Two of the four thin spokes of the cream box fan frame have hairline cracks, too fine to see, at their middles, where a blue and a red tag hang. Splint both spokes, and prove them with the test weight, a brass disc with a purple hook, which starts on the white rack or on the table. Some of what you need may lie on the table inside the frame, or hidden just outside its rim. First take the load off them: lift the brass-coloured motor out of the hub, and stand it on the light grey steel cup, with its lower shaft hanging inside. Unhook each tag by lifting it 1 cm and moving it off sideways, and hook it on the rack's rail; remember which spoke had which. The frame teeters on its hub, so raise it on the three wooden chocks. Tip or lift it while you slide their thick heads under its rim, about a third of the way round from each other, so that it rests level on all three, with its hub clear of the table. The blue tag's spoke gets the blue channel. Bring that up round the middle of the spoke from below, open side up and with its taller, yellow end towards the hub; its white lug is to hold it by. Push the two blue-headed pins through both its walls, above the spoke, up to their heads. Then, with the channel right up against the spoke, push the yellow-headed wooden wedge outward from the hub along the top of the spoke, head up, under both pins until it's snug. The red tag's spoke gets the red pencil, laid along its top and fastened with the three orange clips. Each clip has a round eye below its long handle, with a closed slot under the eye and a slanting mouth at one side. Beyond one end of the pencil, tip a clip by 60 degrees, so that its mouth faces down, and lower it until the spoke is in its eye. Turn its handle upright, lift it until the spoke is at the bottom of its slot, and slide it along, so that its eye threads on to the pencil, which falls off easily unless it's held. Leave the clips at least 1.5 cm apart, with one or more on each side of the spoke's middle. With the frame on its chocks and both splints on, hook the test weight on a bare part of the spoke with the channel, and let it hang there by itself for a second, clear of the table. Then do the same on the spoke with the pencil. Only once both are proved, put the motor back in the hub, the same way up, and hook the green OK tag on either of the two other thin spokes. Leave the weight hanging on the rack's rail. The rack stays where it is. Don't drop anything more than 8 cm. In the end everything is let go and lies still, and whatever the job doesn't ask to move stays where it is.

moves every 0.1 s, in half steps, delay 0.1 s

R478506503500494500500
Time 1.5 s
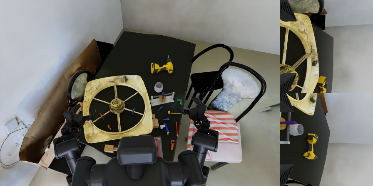C555 R567736407469526591595500532108e567765283 L404742400524527593597498475108e412768275

R456512504498488498500
R438518505496484498500
R430520507496482498500
R426520509496480496500e532490497
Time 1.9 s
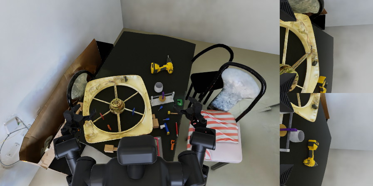C555 R557739408461528588591499541108e569764283 L404742400524527593597498475108e412768275

R454512506498486498500e534490496
R458516504498486496500
R442520505498484496500
R428522507496480498500
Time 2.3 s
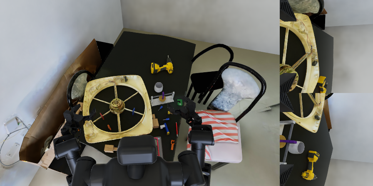C555 R545742409452531582586498551108e573763284 L404742400524527593597498475108e412768275

R454512504498488498500
R454510506498486498500e521492513
R440516507498482498500e525490521
R432520509496480496500
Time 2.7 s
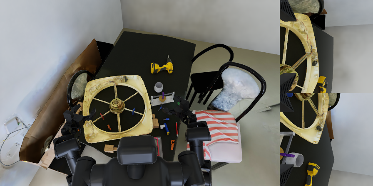C555 R534745410444533576580498560108e576762287 L404742400524527593597498475108e412768275

R456512504498488498500
R454510504498486498500
R438516505498482498500
R428518509498480496500
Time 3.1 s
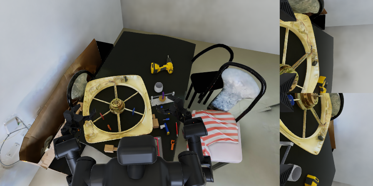C555 R525748411437535570574498567108e578761291 L404742400524527593597498475108e412768275

R454512506498486498500
R456510506498486498500
R442516507498482496500
R426518507498480496500
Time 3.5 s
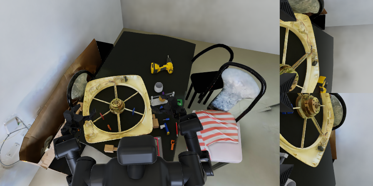C555 R512752412429537560564498577108e578759298 L404742400524527593597498475108e412768275

R454510504498488498500
R454510504498486498500
R442516507498482498500
R430518509496480496500
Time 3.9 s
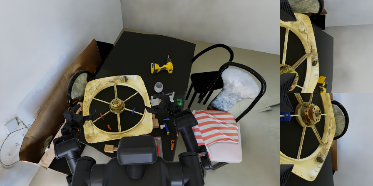C555 R502754413425539553557498582108e577758304 L404742400524527593597498475108e412768275

R456510506498488498500
R454508506500486498500
R440516505498482498500
R428518507496480496500
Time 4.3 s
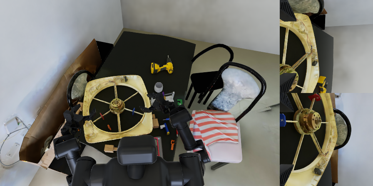C555 R490758414419542542545499589108e575756312 L404742400524527593597498475108e412768275

R454510506498488498500
R452508506498486498500
R440514507498482498500
R428516509498480498500
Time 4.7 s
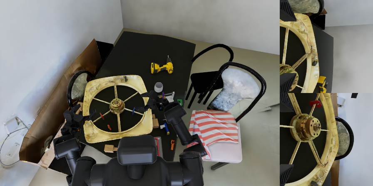C555 R478761415416544532535500594108e571753320 L404742400524527593597498475108e412768275

R454510504498488498500
R454510504498488498500
R440514507498484498500
R432516507498482498500
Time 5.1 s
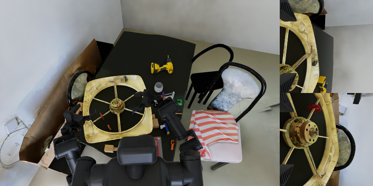C555 R469764416414545523527501596108e566750326 L404742400524527593597498475108e412768275

R454508506498486498500
R464508504498490498500e487476531
R464508504500492498500e489476530
R468510505500492496500
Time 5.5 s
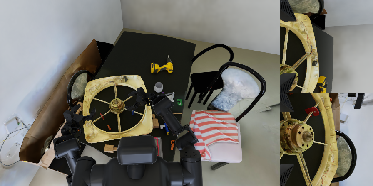C555 R459766417413546515518502598108e560746333 L404742400524527593597498475108e412768275

R474506505500492498500
R476502503500492500500
R482504503
R484504501498496498500
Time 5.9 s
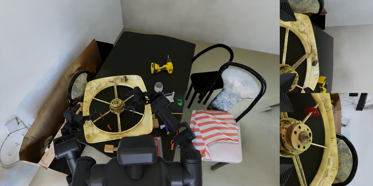C555 R454767418413547510513502599108e557743337 L404742400524527593597498475108e412768275

R484502499e499480518
R484500501500496500500e501480518
R488506503
R494506502
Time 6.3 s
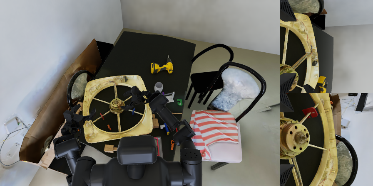C555 R451768418413548508511503599108e556741339 L404742400524527593597498475108e412768275

R494500500
Re504492506
Re504492506
hold
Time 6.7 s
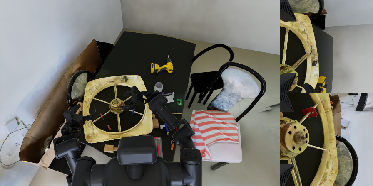C555 R450768418412548507510503599108e556740340 L404742400524527593597498475108e412768275

hold
hold
R494502500500498498500
R488502499
R472504499
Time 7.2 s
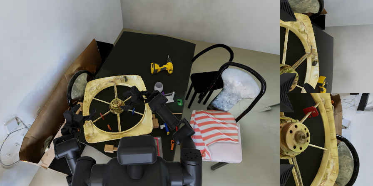C555 R450769418413549507510503599108e555739341 L404742400524527593597498475108e412768275

R466508500
R474508499
R480506499e498486510
R482506501e499484512
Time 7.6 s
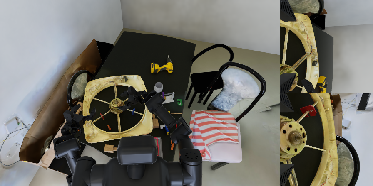C555 R444770418412548507509503599108e552738342 L404742400524527593597498475108e412768275

R488510501
R492506502500500498500
R486504497
R484504499
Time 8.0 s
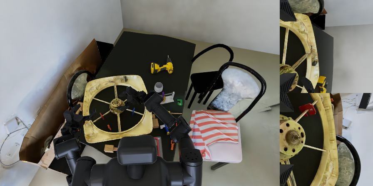C555 R442771419413549507509503600108e551736343 L404742400524527593597498475108e412768275

R484508499
R486506499e500488510
R492502500e504488508
hold
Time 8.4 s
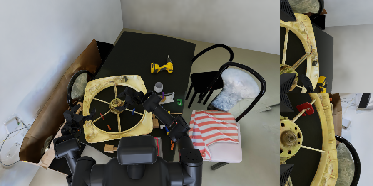C555 R439772418413549506509503600108e550735344 L404742400524527593597498475108e412768275

hold
hold
hold
R500500500502500500460
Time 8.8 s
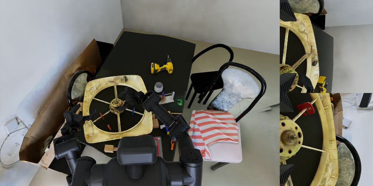C555 R440772419413549507509503600108e550735344 L404742400524527593597498475108e412768275

R500500500500500500460
R500500498500500500460
R498500498500500500460
R498502498500500500460
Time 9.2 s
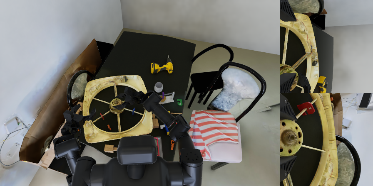C555 R440772419413549507509502600080e550735344 L404742400524527593597498475108e412768275

R500502500500500500460
R500502500500500500460
R498502498
R498502498
R500502498
R500502500
R498500500
R498500498
R500500498
R500498500
R498496500e508488508
R498496498e510486508
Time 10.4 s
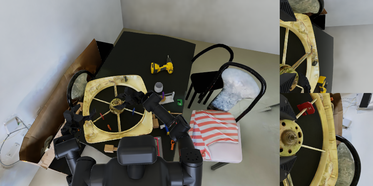C555 R440772419413549507510503599080e550734345 L404742400524527593597498475108e412768275

R500496498
R498496498
R498494500
R498494500
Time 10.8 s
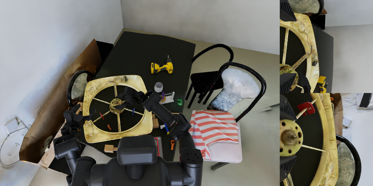C555 R440772419413549507510503600080e552733346 L404742400524527593597498475108e412768275

R498480500
R498468498
R496442500e515474515
R492416502e517464521
R492398504506498504490
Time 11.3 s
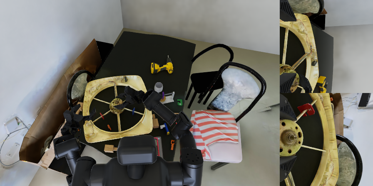C555 R441767418414551507511505599080e554730347 L404742400524527593597498475108e412768275

R494398504506498504490
R527408523504508504490
R558412541504516504490
R568436547506518504490
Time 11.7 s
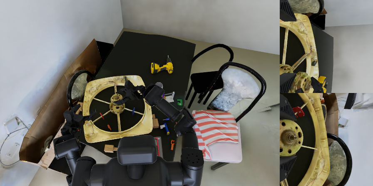C555 R448754422415552512516504599080e559725349 L404742400524527593597498475108e412768275

R560452543506516504490
R551464532504514504490
R555470534504514504490
R556470537504514504490
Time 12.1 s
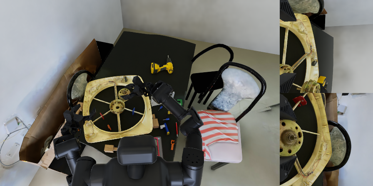C555 R461750430417551522528502596080e567724348 L404742400524527593597498475108e412768275

R556472537502514504490
R556474537504514504490
R556474539504514504490
R556476539504514502490
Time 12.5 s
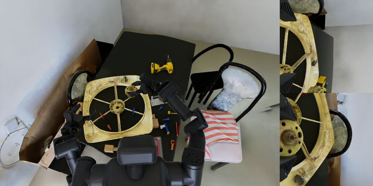C555 R474750437420552531538502593080e572724346 L404742400524527593597498475108e412768275

R556476539504516502490
R558476539504516504490e514508491
R556476537504514504490e512508491
R554474536504514504490
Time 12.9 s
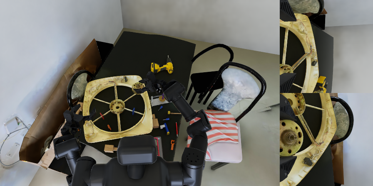C555 R487749445425552540548502588080e576725344 L404742400524527593597498475108e412768275

R558476539504514504490
R562478543504516502490
R560478543506516502490
R558474541506516502490
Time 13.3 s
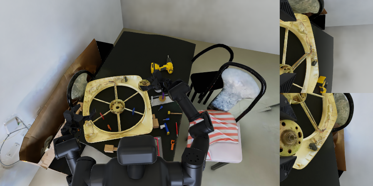C555 R499750452430552548557501582080e579725343 L404742400524527593597498475108e412768275

R560476541506516504490
R560476541504514504490
R560476543504514502490
R560472543506516502490
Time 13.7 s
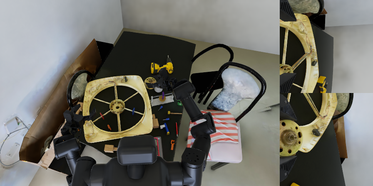C555 R511750458435553555565502576080e581724342 L404742400524527593597498475108e412768275

R556466543508514502490
R550470538506512502490
R543472532506510502490
R531468527506508504490
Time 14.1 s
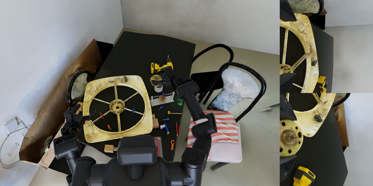C555 R522751464441553561572501569080e582723343 L404742400524527593597498475108e412768275

R523468523506506504490e494500504
R513476519506504502490
R503486512506502504490
R500492510
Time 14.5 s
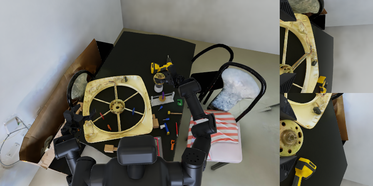C555 R528751468444552564575500566080e582723343 L404742400524527593597498475108e412768275

R504490510
R502486510506502502490
R500486510
R502486510
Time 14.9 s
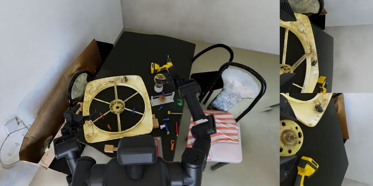C555 R530753469445552565576500565080e582724342 L404742400524527593597498475108e412768275

R498480510506500502490
R494478508
R492476506
R490476506
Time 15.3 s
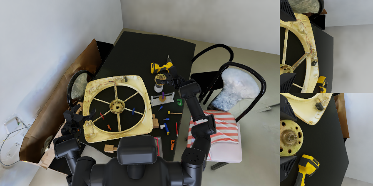C555 R531754469445552565577500564080e581724342 L404742400524527593597498475108e412768275

R492476506
R492476506
R492476506
R492476506
R492476506
R494478504
R496482504
R498490502
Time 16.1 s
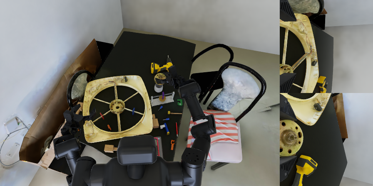C555 R530752470445551566576499565080e581724342 L404742400524527593597498475108e412768275

R500494502
R500494502
R500498502
R500502502
R500508502
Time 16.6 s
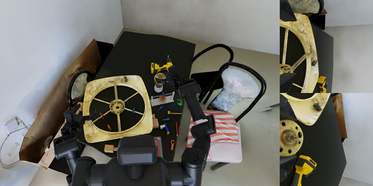C555 R530752470445550566576499565080e581724342 L404742400524527593597498475108e412768275

R498514500500498502490
R498516500
R500516500
R498518500500498500490
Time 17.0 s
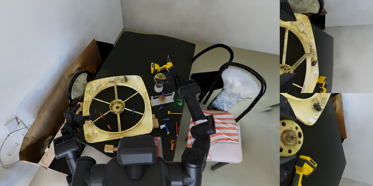C555 R530754470444550566576500565080e581725342 L404742400524527593597498475108e412768275

R498516498
R498518498
R498516500
R498514500
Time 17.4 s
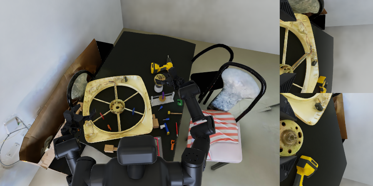C555 R530756470444550566576499565080e580726342 L404742400524527593597498475108e412768275

R498516498
R498518498
R498518498
R498516498
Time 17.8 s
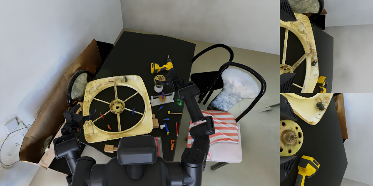C555 R530759470444550566576499565080e580726342 L404742400524527593597498475108e412768275

R498516498
R498516498
R496518498
R496516498
